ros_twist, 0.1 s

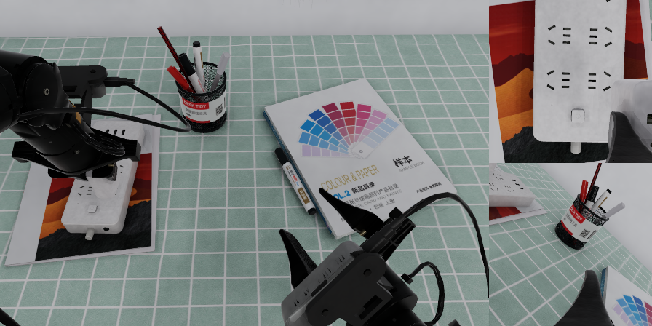R 235 -43 169, 89 43 -17, 44 -68 58, 55. L 350 219 119, 30 -4 -95, -4 -100 2, 28. Camera 11 33 553, 62 -2 -78, -3 -100 0

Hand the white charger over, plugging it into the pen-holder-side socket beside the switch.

right_twist: {linear: {x: 0.000, y: 0.000, z: 0.000}, angular: {x: 0.00, y: 0.00, z: 0.00}}
right_gripper: {position: 0.055}
left_twist: {linear: {x: 0.006, y: 0.005, z: 0.000}, angular: {x: 0.00, y: 0.00, z: 0.00}}
left_gripper: {position: 0.000}
